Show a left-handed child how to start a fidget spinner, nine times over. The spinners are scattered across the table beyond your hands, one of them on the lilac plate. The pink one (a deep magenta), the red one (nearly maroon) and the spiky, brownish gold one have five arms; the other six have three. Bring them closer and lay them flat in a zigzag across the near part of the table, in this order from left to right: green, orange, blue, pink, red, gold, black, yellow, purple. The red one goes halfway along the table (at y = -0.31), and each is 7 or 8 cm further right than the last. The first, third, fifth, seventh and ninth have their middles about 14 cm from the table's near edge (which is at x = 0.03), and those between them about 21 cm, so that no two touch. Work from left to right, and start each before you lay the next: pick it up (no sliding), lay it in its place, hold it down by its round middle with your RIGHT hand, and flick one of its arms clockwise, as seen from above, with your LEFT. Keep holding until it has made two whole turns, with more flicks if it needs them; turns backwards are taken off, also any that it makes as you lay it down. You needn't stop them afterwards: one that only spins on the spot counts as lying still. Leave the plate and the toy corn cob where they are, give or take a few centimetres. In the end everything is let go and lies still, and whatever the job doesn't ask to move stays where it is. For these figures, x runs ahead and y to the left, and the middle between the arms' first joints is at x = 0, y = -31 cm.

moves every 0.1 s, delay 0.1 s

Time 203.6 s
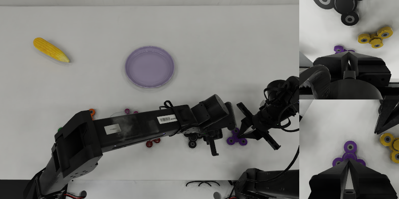C566 R577673289464591480447498585000 L562667295562579503492503600000

R500503501
R500503501
R500503501
R500503501
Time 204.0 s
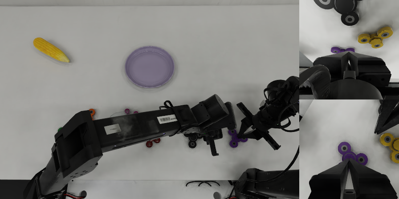C566 R577673289464591480447498585000 L562667295562579503492503600000

R500503501
R500503501
R500503501
R500503501
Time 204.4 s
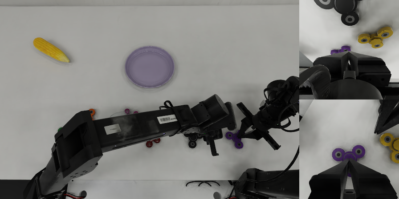C566 R577673289464591480447498585000 L562667295562579503492503600000

R500503501
R500503501
R500503501
R500503501
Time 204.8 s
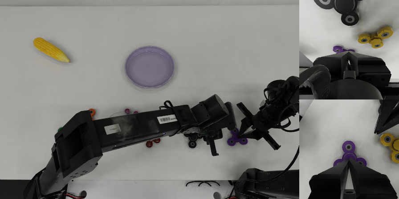C566 R577673289464591480447498585000 L562667295562579503492503600000

R500503501
R500503501
R500503501
R500503501
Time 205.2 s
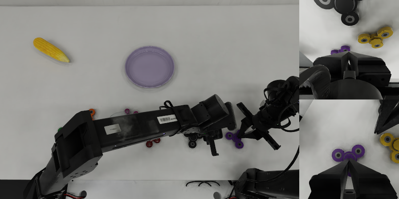C566 R577673289464591480447498585000 L562667295562579503492503600000

R500503501
R500503501
R500503501
R500503501
R500492501
R500481501
R500483500
R499492497
R499499497
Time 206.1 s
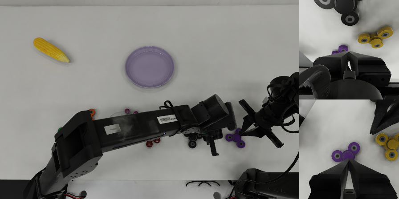C566 R577668290465592481447497584000 L562667295562579503492503600000

hold
hold
hold
hold
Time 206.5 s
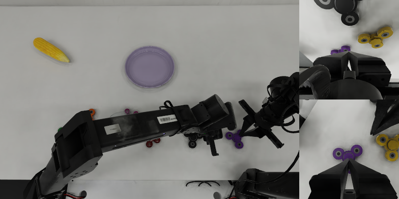C566 R577668290465592481447497585000 L562667295562579503492503600000

hold
R504492501501497497540 L492494502500497500540
R507485503503494494540 L484489505500495500540
R517480508510485487539 L463487511500488501539
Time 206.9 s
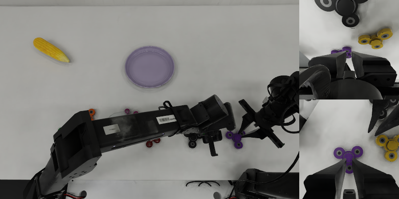C566 R578666291468593481445497583030 L560666294561579504490503599031

R525479511514477481520 L447488516500482501519
R533479517520471478507 L436490521501477501506
R538480520523469477500 L434489522501476500500
R537480522524470480500 L433489522500476499500
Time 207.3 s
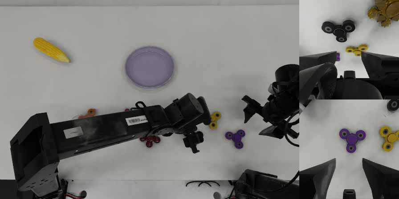C566 R586659294491599495424497565049 L540663299557581516470502595049

R535480523524472483500 L432490522500476500500
R526485519519478488500 L431490521500476500500
R518490515515483491500 L430491520500476501500
R510495510508490495500 L429492519500476501500
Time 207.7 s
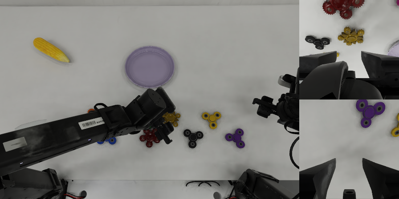C566 R597653300507598521408498539049 L514659306550581531444502583049

R505497507505495498500 L429493519500476501500
R502498506503498499500 L428493519499476501500
R501498506503499499500 L428493518499476501500
R501498505 L427493517499477502500
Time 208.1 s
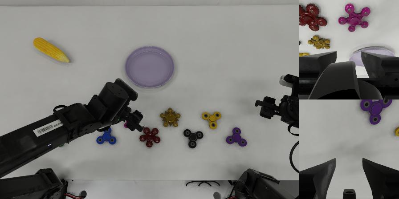C566 R599653301508597525406499534049 L487656313538581544422502562049

R502498505 L428493516499477502500
R501499504 L428494516499477501500
R500499503 L430494515498478501500
L433494513498480501500
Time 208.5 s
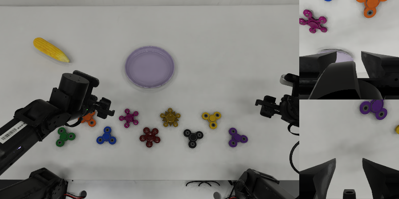C566 R600652302509596527406499533049 L460653320522582552406502535049

L438493512499482501500
L454493510500487501500
L468494507500491500500
L485496503500496500500
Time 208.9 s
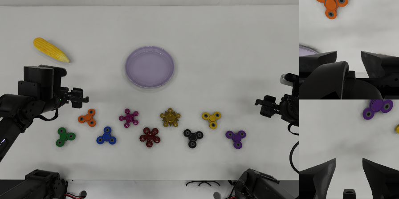C566 R600652303509596527406499533049 L439651324509584554401502513049

L494497501
L499498500
L499498500
L499497500
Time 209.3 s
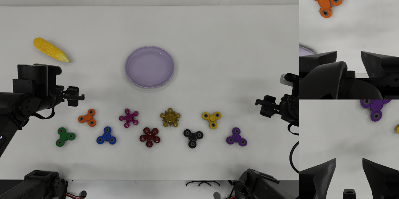C566 R600652303509596527406499533049 L436651324507584553401502511049

L499497500
L500498499
hold
hold
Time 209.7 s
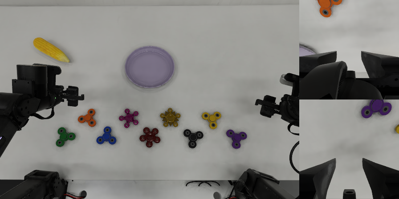C566 R600652303509596527406499533049 L436650324507584554401502511049

hold
hold
hold
hold
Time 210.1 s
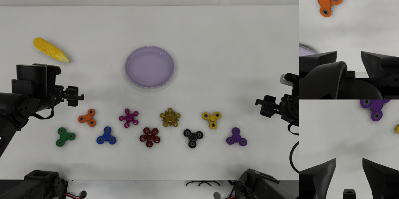C566 R600652303509596527406499533049 L436650324508584554401502511049

hold
hold
hold
hold
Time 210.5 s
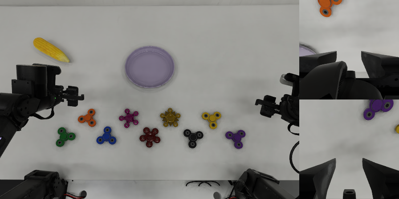C566 R600652303509596527406499533049 L436650324508584554401502511049

hold
hold
hold
hold
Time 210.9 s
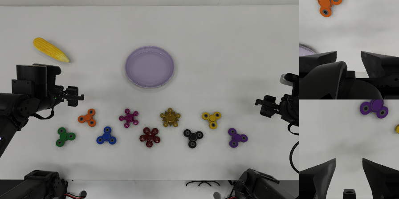C566 R600652303509596527406499533049 L436650324507584554401502511049

hold
hold
hold
hold
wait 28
done
